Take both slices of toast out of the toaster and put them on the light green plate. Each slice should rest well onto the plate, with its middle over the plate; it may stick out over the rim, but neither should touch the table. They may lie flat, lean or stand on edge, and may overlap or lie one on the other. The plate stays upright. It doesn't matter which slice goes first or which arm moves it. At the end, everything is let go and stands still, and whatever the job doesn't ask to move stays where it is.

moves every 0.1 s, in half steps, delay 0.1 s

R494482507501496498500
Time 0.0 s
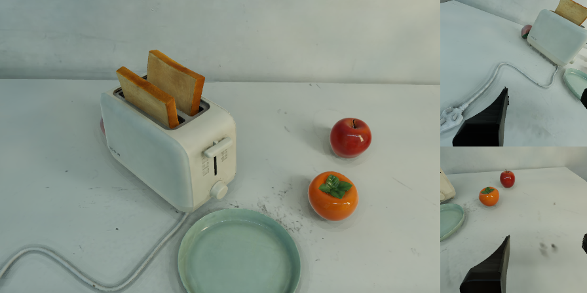C543 R584605291502540592600501497100 L438605290508541591595468506100

R487464511499492498500
R475434523499486496494
R467410533502480494494
R452390549502474492490
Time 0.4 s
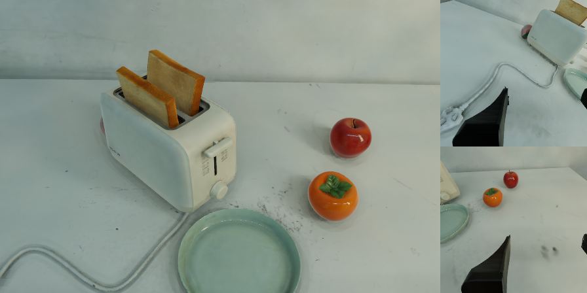C543 R581598293497542591600500503096 L438605290508541591595468506100

R442380563503472490492
R430378579504470491489
R421380587504468491492
R409394596505468489490
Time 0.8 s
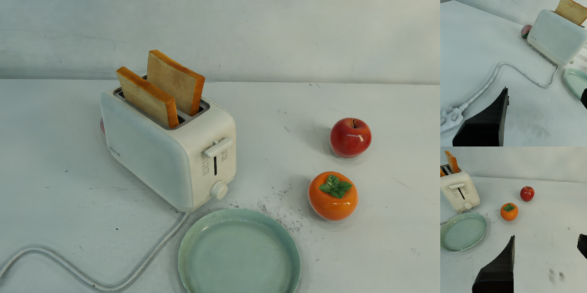C543 R570579304483543589598496520083 L438605290508541591595468506100

R401406600505468489493
R389424601504468491490
R384434602504470491492
R375448599504470491490
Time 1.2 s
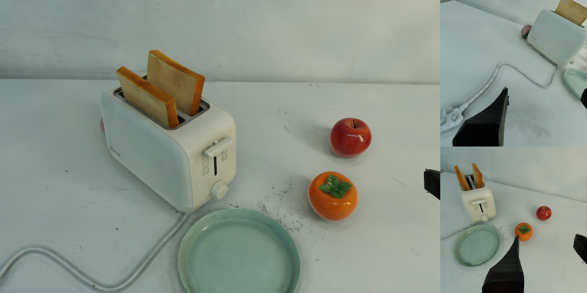C543 R553566320471545584592490537072 L438605290508541591595468506100

R369458598504470493493
R362476592506470493491
R357486587506470493493
R351498579505472495491
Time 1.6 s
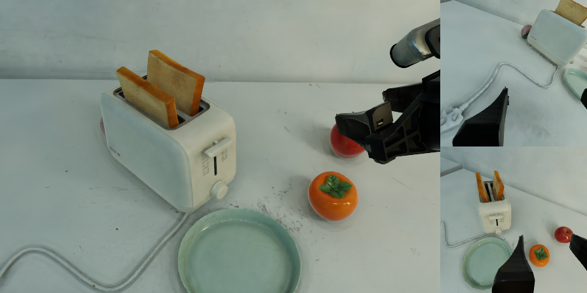C543 R531563336460548578584486552061 L438605290508541591595468506100

R349506572506472493494
R352518560507474496492
R354526551507476496494
R370530538507478498493
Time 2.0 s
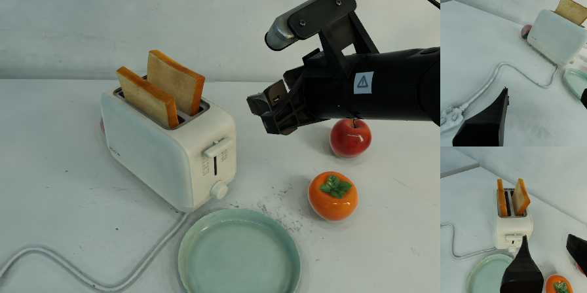C543 R507568346450549572575483564053 L438605290508541591595468506100

R385528530507480498495
R411522522507484498495
R427514518506488500500
R456502511506492502500
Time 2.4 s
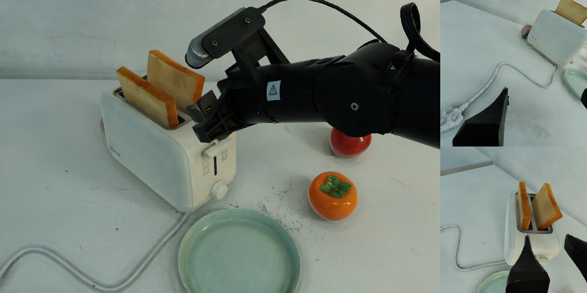C543 R491575350445550567568480571047 L438605290508541591595468506100

R476494506505496503500
R488490505
R490486506
R493488504
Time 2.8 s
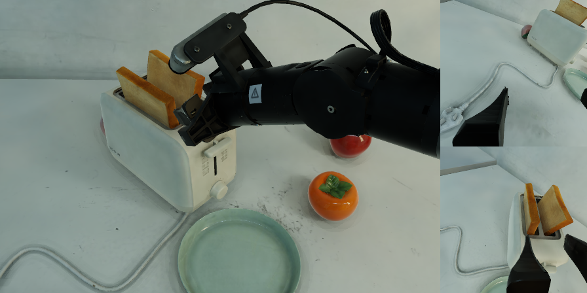C543 R489575350444550566567480571047 L438605290508541591595468506100

R493488504
R493490504
R493490504
R493490504
R493490504
R493490504
R493492502
R496494501
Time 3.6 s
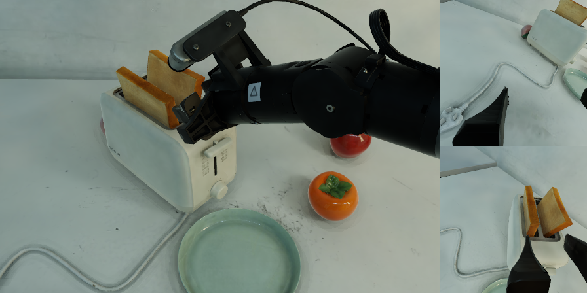C543 R488575350444548567567480571047 L438605290508541591595468506100

R498496501
hold
hold
hold
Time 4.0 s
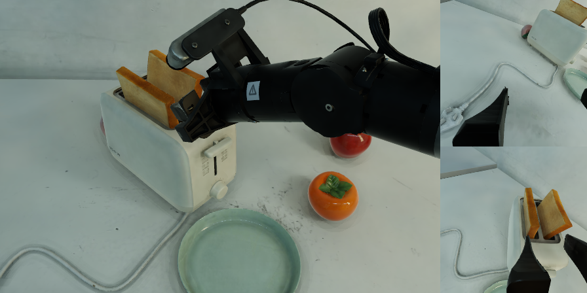C543 R488574351443548567567480571047 L438605290508541591595468506100

hold
R487510511
R474520522498500501500
R455536536495498503500
R443544545495498503500
R444548549
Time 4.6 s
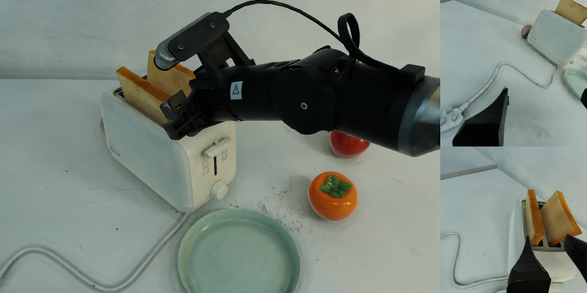C543 R483578355442548566567481572047 L438605290508541591595468506100

R448546548
R459538539496500499493
R470532529496500499493
R484520514496500499460
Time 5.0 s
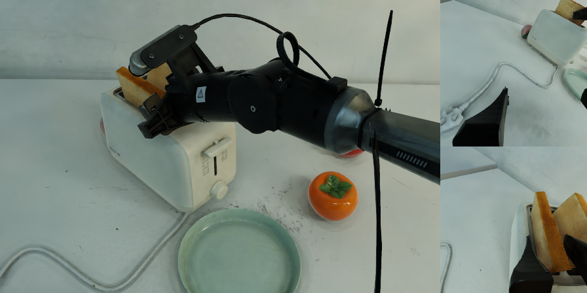C543 R473585364441547566567482572042 L438605290508541591595468506100

R495510505497500497460
R501504498497500497473
R503502497499500498487
R503502497498500499488
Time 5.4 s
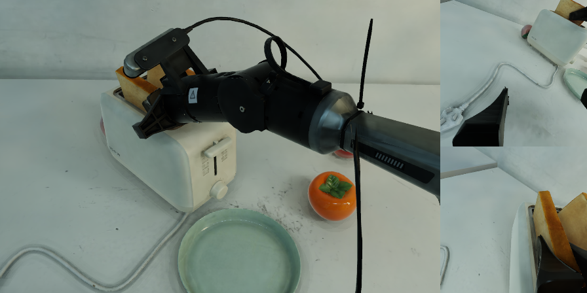C543 R472587365441548565567482572012 L438605290508541591595468506100

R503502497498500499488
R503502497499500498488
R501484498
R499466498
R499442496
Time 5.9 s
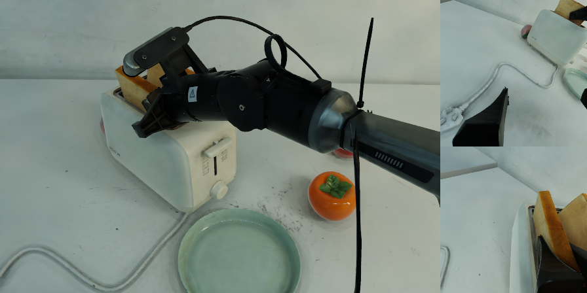C543 R472585365441548565566482573012 L438605290508541591595468506100

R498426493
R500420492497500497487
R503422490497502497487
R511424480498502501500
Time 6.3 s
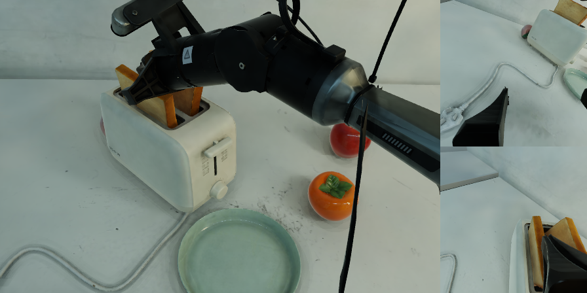C543 R470569365440546566566483573000 L438605290508541591595468506100

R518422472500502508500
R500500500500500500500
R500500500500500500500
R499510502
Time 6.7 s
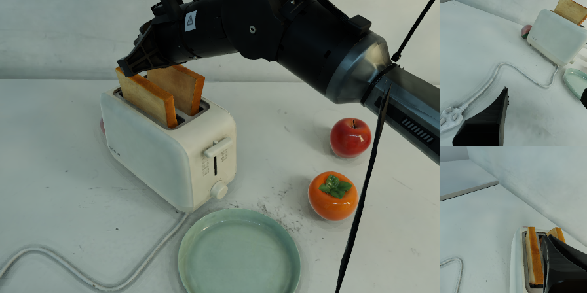C543 R471563363439544566567483572000 L438605290508541591595468506100

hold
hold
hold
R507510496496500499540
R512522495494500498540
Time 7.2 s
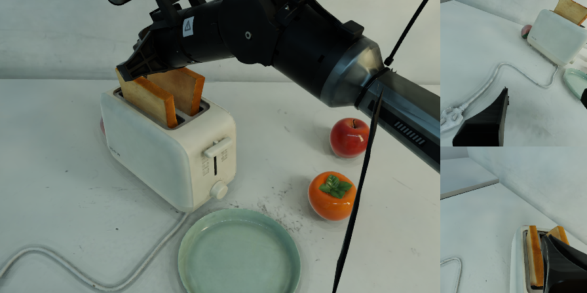C543 R471564363440545566567484573011 L438605290508541591595468506100

R514542493492500498534
R516550494492500500515
R515552500494502500505
R513550507
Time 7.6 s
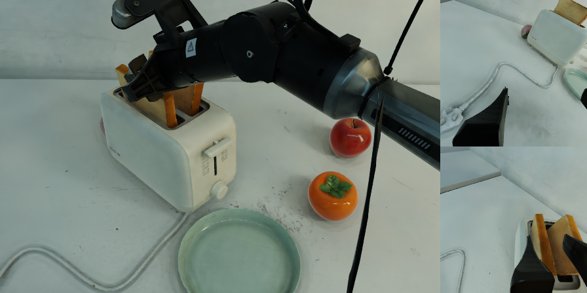C543 R472573361440550563566487574044 L438605290508541591595468506100

R507546512
R503544513
R500542515
R500546515
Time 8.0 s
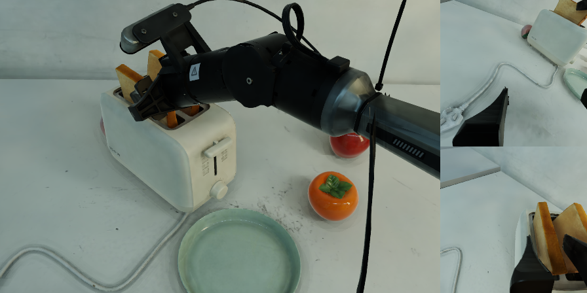C543 R472580363440549563567487573044 L438605290508541591595468506100

R500544515
R501538513
R502526509498500499460
R505516505498500499460
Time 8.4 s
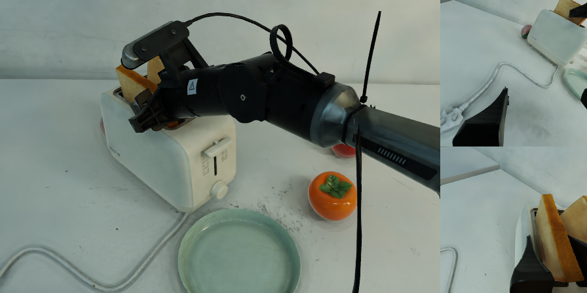C543 R471585364439549563567487574030 L438605290508541591595468506100

R507510504498500499470
R504512501496500499486
R499512496499500498488
R499512496499500498488
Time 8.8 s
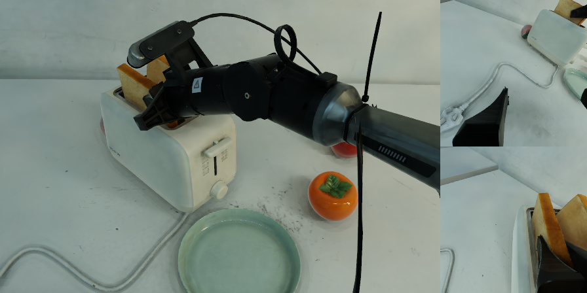C543 R472585366440548563567488573012 L438605290508541591595468506100

R499512496499500498489
R499492498
R497474497
R497448497
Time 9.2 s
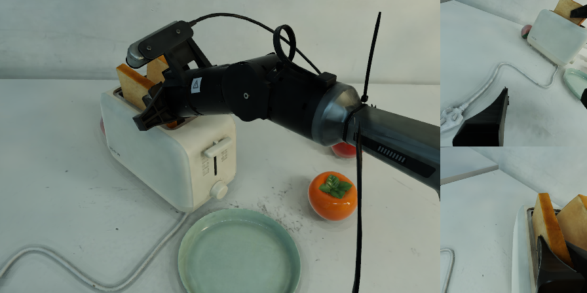C543 R472584366440549563567488573012 L438605290508541591595468506100

R497428495
R499416496
R500412494
R509416480499502504490
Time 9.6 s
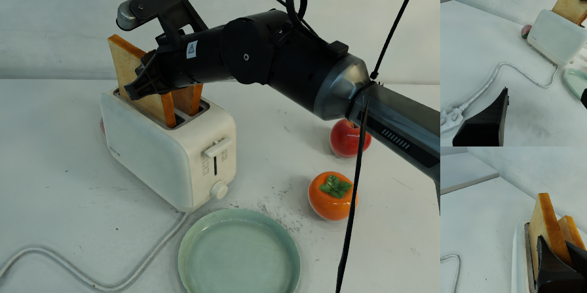C543 R470569366439547564567488573012 L438605290508541591595468506100

R521424468500504508490
R532452457495508511490
R540468450490510514490
R542484449488512515490
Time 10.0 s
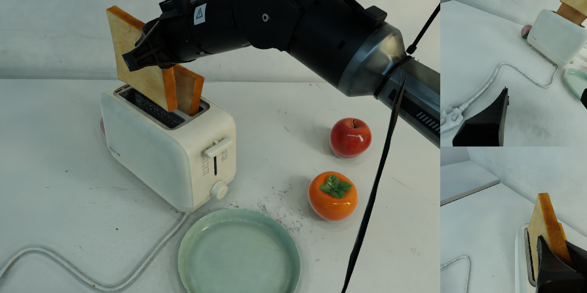C543 R475560359439547564570493571012 L438605290508541591595468506100

R544494450487512517490
R545498448489512520490
R546496444488512522490
R549496440490512524490
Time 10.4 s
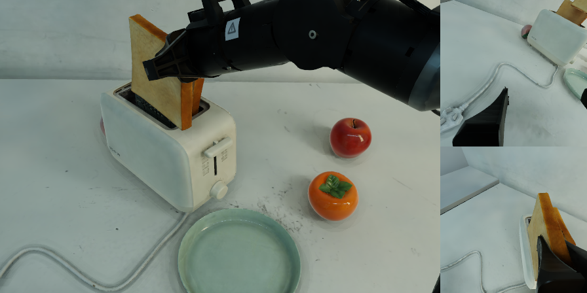C543 R482561351440547565575504567012 L438605290508541591595468506100

R550494437489514526490
R552498435490514530490
R555502432489514532490
R557510432491514533490
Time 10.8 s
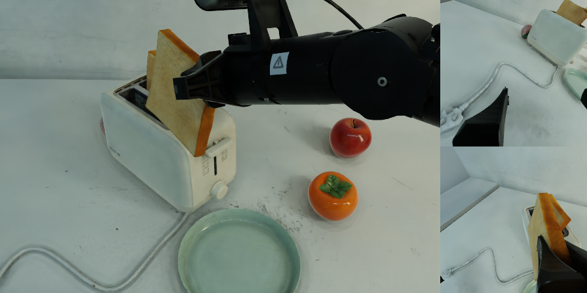C543 R491561340438542566578520559012 L438605290508541591595468506100

R558516430489514532490
R557530432487514534490
R557542432485514533490
R551570441483516533490
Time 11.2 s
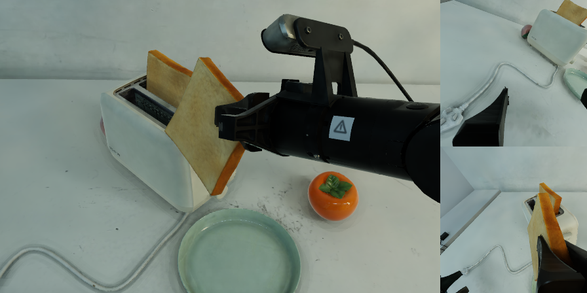C543 R501566328437537569578538551012 L438605290508541591595468506100

R544590450479516534490
R531612469473518532490
R520622480472518530490
R509616490475516523490
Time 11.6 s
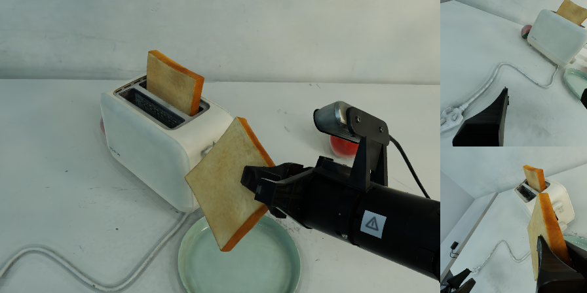C543 R507583322439536570574558535012 L438605290508541591595468506100

R505612495476516519490
R503590497481510508490
R505574497486506498490
R503544497493502496490
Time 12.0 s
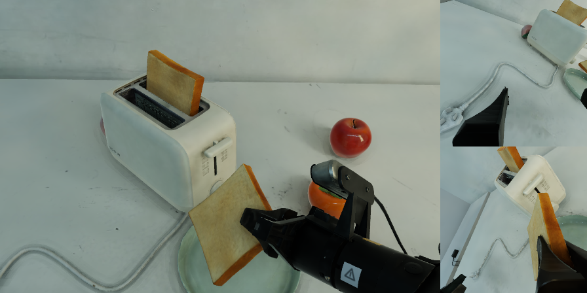C543 R508599322442541570573565523012 L438605290508541591595468506100

R503524497
R503512497
R503510497
R503510497
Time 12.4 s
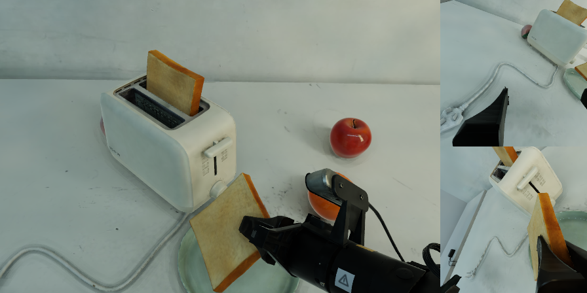C543 R508601322442542570573565522012 L438605290508541591595468506100

R503510495
R503510495
R503510495
R503510497
R503510497
R503508497
R503508497
R503508497
R503508497
R502506499
R502506499
R502506499
R501506498
R501506498
R501506498
R502506499
R501506498
R501504498
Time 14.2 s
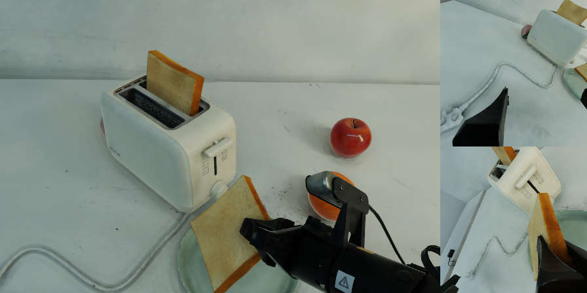C543 R508602322442542570573565521012 L438605290508541591595468506100

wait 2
R499516504497498497490
R496530509494498492490
R496540509494496492490
R495540511495498495490
